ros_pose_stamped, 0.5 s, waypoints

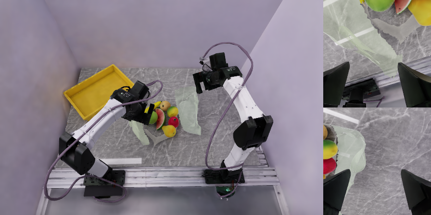R 418 -214 222, 52 15 -84, 35 -94 5, 86. L 241 135 182, 26 -17 -95, -34 -94 8, 85. Camera -145 56 970, 51 -4 -86, -2 -100 4
right_pose: {position: {x: 0.4179, y: -0.2143, z: 0.2215}, orientation: {x: -0.942, y: -0.178, z: -0.282, w: 0.025}}
right_gripper: {position: 0.0862}
left_pose: {position: {x: 0.2414, y: 0.1353, z: 0.1816}, orientation: {x: 0.974, y: -0.164, z: 0.144, w: 0.063}}
left_gripper: {position: 0.0855}

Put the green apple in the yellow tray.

right_pose: {position: {x: 0.4227, y: -0.2113, z: 0.2190}, orientation: {x: -0.945, y: -0.174, z: -0.277, w: 0.023}}
left_pose: {position: {x: 0.3010, y: 0.1028, z: 0.1289}, orientation: {x: 0.816, y: -0.542, z: 0.202, w: -0.004}}
